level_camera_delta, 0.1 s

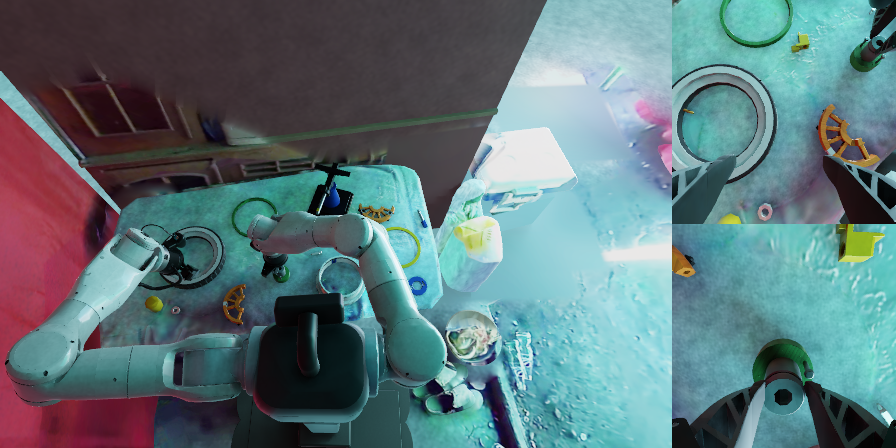R -184 1247 550, -1 100 0, 43 0 90, 32. L -441 1107 495, 21 94 28, 80 0 -60, 68. Camera 1320, 0 86 50, 100 0 0

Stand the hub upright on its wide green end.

R500506498499500500486 L500500500500500500501
